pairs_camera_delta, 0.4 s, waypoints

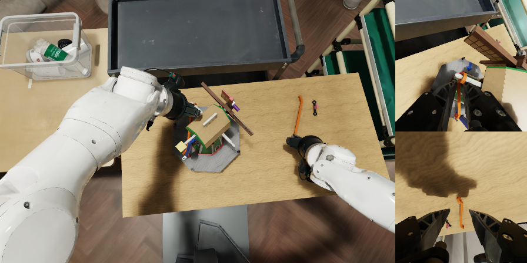R 371 23 815, 13 -25 96, -95 -30 5, 39. L -22 -62 706, 47 6 88, 83 30 -47, 7. Camera 861, 0 -24 -97

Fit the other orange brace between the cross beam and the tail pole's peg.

R: position x=+1 y=-14 z=+53 rotation rx=-0.3 ry=+0.6 rz=-0.6 grip=-12 | L: rotation rx=-0.1 ry=+0.0 rz=+0.0 grip=-7
